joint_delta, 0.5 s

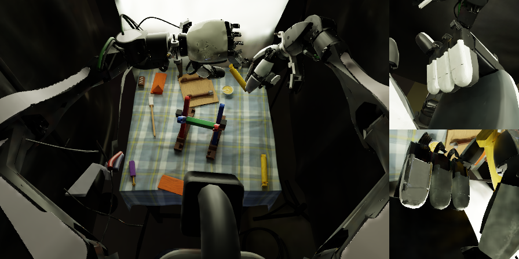R joints 2 -82 111 21 -64 -37, 485 -125 164, -34 91 -24, -61 -2 79, 14, tips 45 92 66, 46 52 71, 24 75 6, 38 73 -9, 50 73 -26. L joints 1 -69 75 79 -51 1, 438 -52 288, -27 -57 -77, 0 -80 59, 26, tips 38 -98 72, 39 -46 74, 23 -73 11, 38 -73 -4, 48 -73 -18. Camera -12 25 755, 50 1 -86, 3 -100 1

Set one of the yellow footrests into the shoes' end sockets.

R458567459708438523486t500500500 L503497500496501503506t500500500i500500500m500500500
